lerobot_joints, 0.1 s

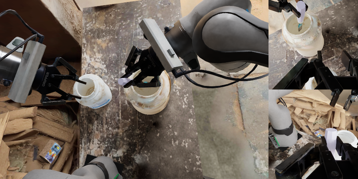R joints 148 -49 -96 -113 17 128 84, 342 220 332, -56 69 -45, 76 65 3, 22. L joints 2 -41 31 -148 -17 95 -53, 288 352 336, 3 -64 -76, -98 12 -14, 43. Camera 206 91 861, 21 18 -96, 23 -96 -13
{"right_j1.pos": 148.4, "right_j2.pos": -49.1, "right_j3.pos": -95.5, "right_j4.pos": -113.3, "right_j5.pos": 16.8, "right_j6.pos": 128.1, "right_j7.pos": 84.3, "right_grip.pos": 25, "left_j1.pos": 2.0, "left_j2.pos": -40.9, "left_j3.pos": 30.9, "left_j4.pos": -147.7, "left_j5.pos": -17.3, "left_j6.pos": 95.5, "left_j7.pos": -52.6, "left_grip.pos": 48}

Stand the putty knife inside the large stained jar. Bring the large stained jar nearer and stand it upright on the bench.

{"right_j1.pos": 148.1, "right_j2.pos": -54.1, "right_j3.pos": -99.2, "right_j4.pos": -115.0, "right_j5.pos": 17.0, "right_j6.pos": 129.9, "right_j7.pos": 79.7, "right_grip.pos": 0, "left_j1.pos": 2.0, "left_j2.pos": -40.9, "left_j3.pos": 30.9, "left_j4.pos": -147.7, "left_j5.pos": -17.3, "left_j6.pos": 95.5, "left_j7.pos": -52.6, "left_grip.pos": 48}
